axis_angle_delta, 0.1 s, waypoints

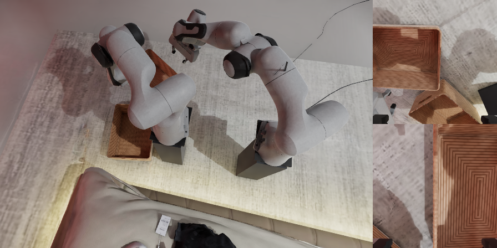R -402 -608 195, 2 13 -99, -82 57 6, 76. L -491 -310 405, 36 -33 -87, 57 82 -8, 78. Camera 319 -104 1493, -34 -7 -94, -20 98 0

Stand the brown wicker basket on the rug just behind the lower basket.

right position: 0.1 -0.1 -0.3; rotation: 0.75 0.65 -0.14 0.9; gripper: 7.8
left position: 0.0 0.0 0.0; rotation: 0.96 -0.19 0.20 0.5; gripper: 7.8
